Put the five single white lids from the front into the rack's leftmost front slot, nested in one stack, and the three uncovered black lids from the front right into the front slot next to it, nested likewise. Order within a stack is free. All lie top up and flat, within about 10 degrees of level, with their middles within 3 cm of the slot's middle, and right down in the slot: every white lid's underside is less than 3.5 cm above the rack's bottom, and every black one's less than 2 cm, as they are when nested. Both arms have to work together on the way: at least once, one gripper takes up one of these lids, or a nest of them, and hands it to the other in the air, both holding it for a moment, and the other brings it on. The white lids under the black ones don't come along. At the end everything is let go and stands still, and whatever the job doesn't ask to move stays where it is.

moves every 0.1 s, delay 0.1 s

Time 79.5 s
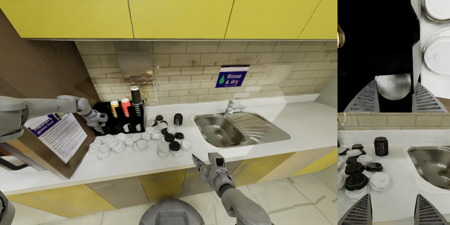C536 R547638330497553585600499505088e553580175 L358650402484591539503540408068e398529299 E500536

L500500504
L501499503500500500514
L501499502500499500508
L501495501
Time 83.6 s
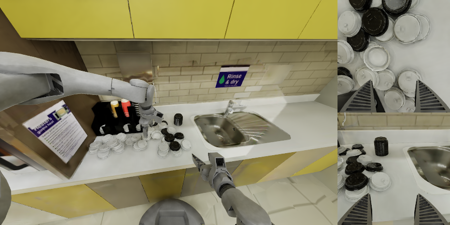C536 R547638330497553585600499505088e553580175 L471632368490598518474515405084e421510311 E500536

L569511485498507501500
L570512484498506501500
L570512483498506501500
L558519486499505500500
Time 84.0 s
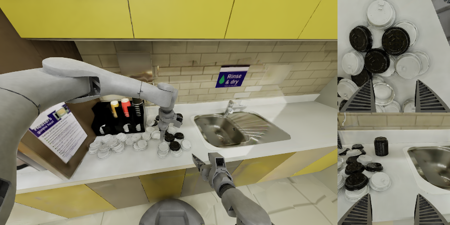C536 R547638330497553585600499505088e553580175 L498635364491598517466513407084e440514317 E500536

L546526488499504500500
L526527492e532513501
L515523496e522510500
L506512500
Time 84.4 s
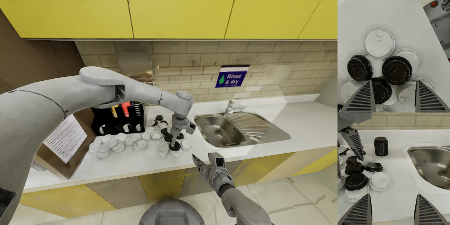C536 R547638330497553585600499505088e553580175 L511644361492598516463512408084e453519319 E500536

L502505499
L499503500
L499503500
L499503500
L498503500
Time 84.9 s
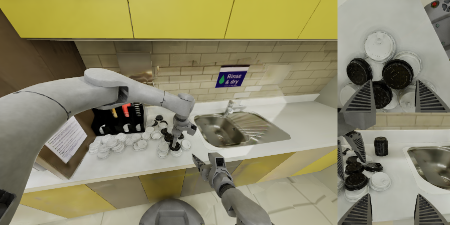C536 R547638330497553585600499505088e553580175 L512645360492598516463512408084e455520319 E500536

hold
hold
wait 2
L499506499
L499513499
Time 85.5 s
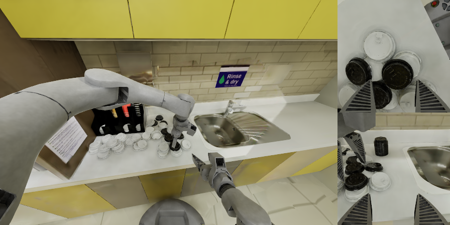C536 R547638330497553585600499505088e553580175 L512646361492598517462512408084e455521319 E500536

L498517498
L499518498
L500516498
L500513498
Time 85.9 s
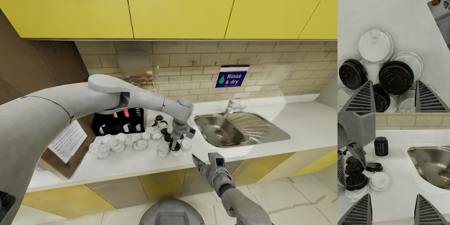C536 R547638330497553585600499505088e553580175 L511653360492598516462512408084e455525319 E500536

L500511499
L500510499
L500506500500500500495
L500502500500500500495
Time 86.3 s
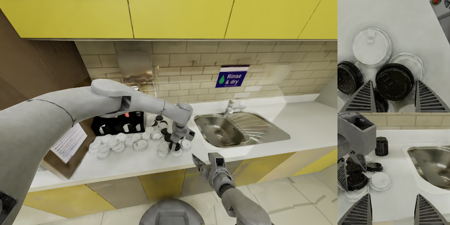C536 R547638330497553585600499505088e553580175 L511656360492598516462512408083e456527319 E500536

L501500500500500500492
L501500500500500500492
L500500500500500500492
L500500500500500500492e503496500
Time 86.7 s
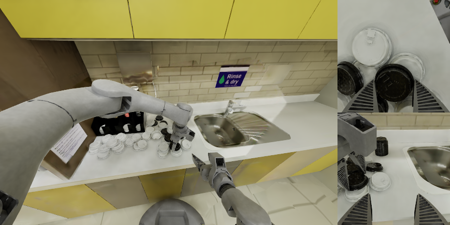C536 R547638330497553585600499505088e553580175 L511656360492598516462512408071e456527319 E500536

L500500500500500500492e504496499
L500499500500500500492
L500499499500500500495
L500499499500500500495
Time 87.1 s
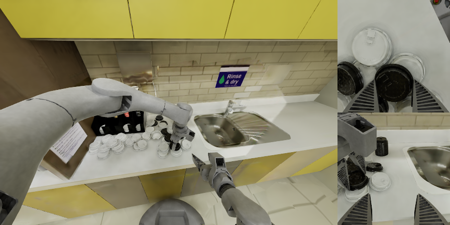C536 R547638330497553585600499505088e553580175 L511657360492598517462512408070e456526319 E500536

L500491500500500500506
L499483501
L496467502
L495455502
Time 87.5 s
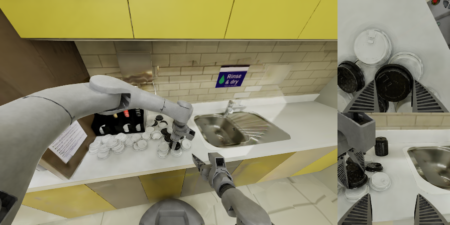C536 R547638330497553585600499505088e553580175 L510651359492598516462512408070e454522319 E500536

L478457506501498500500
L463464510501496500500
L443476514501493500500
L431485516502493500500
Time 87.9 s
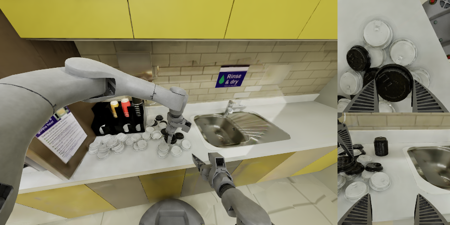C536 R547638330497553585600499505088e553580175 L497637362491598516466512407070e442512317 E500536

L427489515502493500500
L428488517502493499500
L429488517502493499500
L429488517502492499500
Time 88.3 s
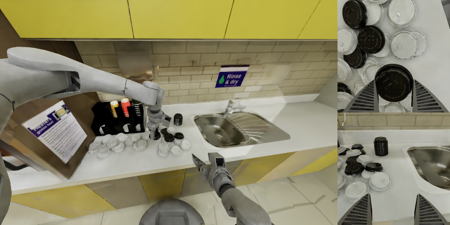C536 R547638330497553585600499505088e553580175 L468634368489598517475514404070e422507311 E500536

L429488516502492499500
L429489516502492499500
L429489516502492499500
L428489517502492499500
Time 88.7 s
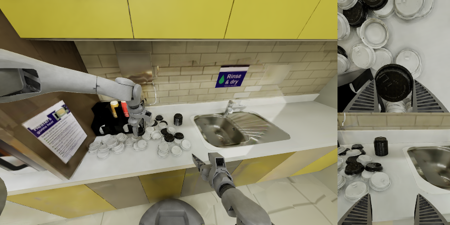C536 R547638330497553585600499505088e553580175 L439631373488598518485516402070e406505301 E500536

L428490516502492499500
L429491516503492500500
L428492515503491500500
L428493514502491499500e483509484
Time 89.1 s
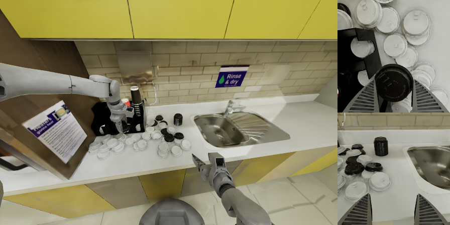C536 R547638330497553585600499505088e553580175 L410628380486597519496519402070e397506293 E500536

L435494521503493499500
L442498526504494499500
L462500540506497500500
L478501552509499501500
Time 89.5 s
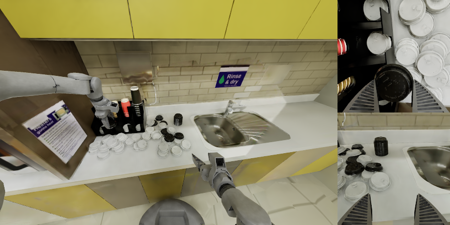C536 R547638330496553585600499505088e553580175 L386625391485596524505525403070e395509292 E500536

L493503541507501500500
L498505526504501500500
L501503513
L502501504
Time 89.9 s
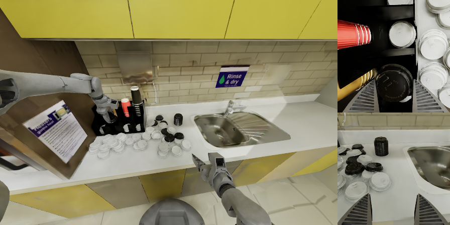C536 R547638330497553585600499505088e553580175 L383626404484594531503532405070e399511298 E500536

L502500502
L502500502
L503500501
L503499501
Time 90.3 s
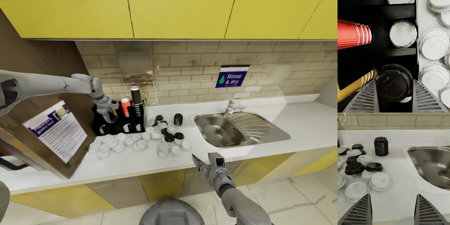C536 R547638330497553585600499505088e553580175 L383627404484594531503532405070e400512298 E500536

L502499501
hold
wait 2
L499509501
L499518501502500500500
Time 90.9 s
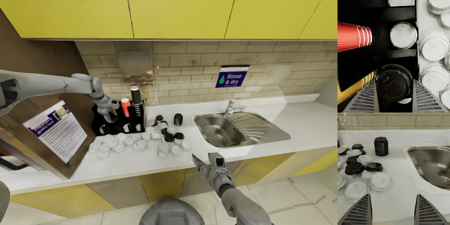C536 R547638330497553585600499505088e553580175 L384627404484593532504533406070e400513299 E500536

L499537500503501500500
L497551498504501501500
L497551496503500501500
L497544494502500500500
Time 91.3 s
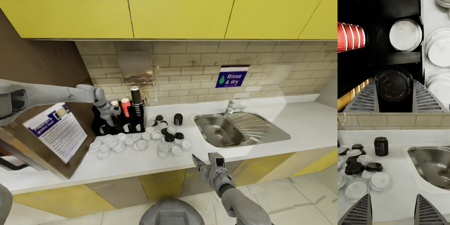C536 R547638330497553585600499505088e553580175 L384642406485591538502539408070e399519300 E500536

L497532496
L499524498
L501519500e502514503
L501517500e502514502
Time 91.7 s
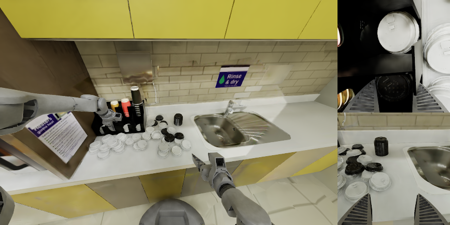C536 R547638330497553585600499505088e553580175 L383651407485590540502541409070e400525301 E500536

L499515496
L499507497
hold
hold
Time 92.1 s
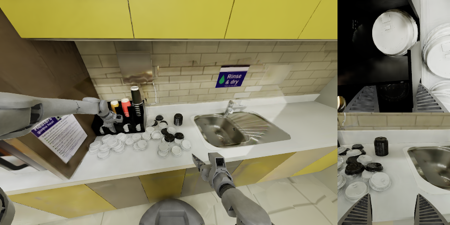C536 R547638330497553585600499505088e553580175 L383655406485591539502540408070e401528302 E500536

hold
L500502501
L500503502501500501500
L500502502501500501514
L499501500500500500508
L499495499
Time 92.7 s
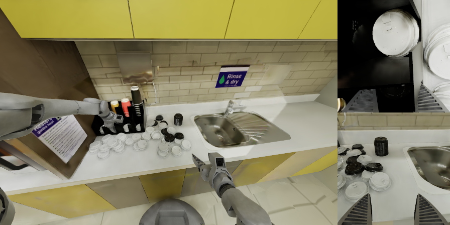C536 R547638330497553585600499505088e553580175 L383656407484590540502541409078e401528302 E500536

L500490499
L500475499
L498464497499500501500
L497451496496499501500
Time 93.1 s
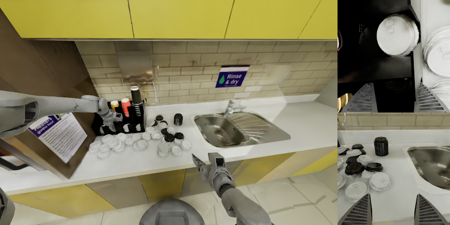C536 R547638330497553585600499505088e553580175 L384648405485591539501539408078e399524300 E500536

L498442497494498500500
L499451501496499500500
L500465502498500500500e500488498
L500483501
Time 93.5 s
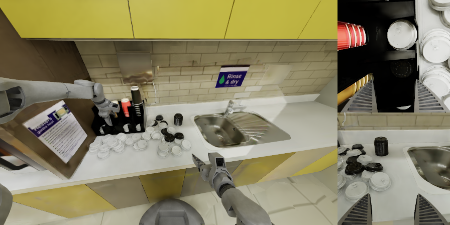C536 R547638330497553585600499505088e553580175 L384630404485593532503533406078e398516298 E500536

L499495500
L498499499
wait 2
L501499490498500500500
L504498482496499500500
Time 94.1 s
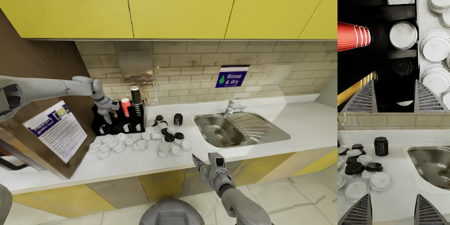C536 R547638330497553585600499505088e553580175 L384629403485594531502532405078e397514296 E500536

L510496463493499500500
L516494449491500500500
L534495456493505500506
L550497467496509500506
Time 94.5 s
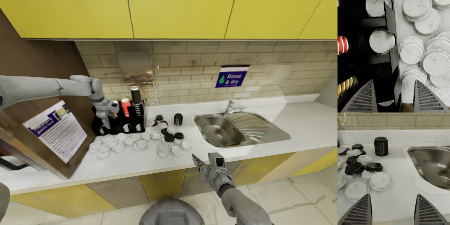C536 R547638330496553585600499505088e553580175 L392628386486597521500521402079e394511292 E500536

L563501476497513500500
L568503482498515501500
L572504485498516501500
L572505487498517501500
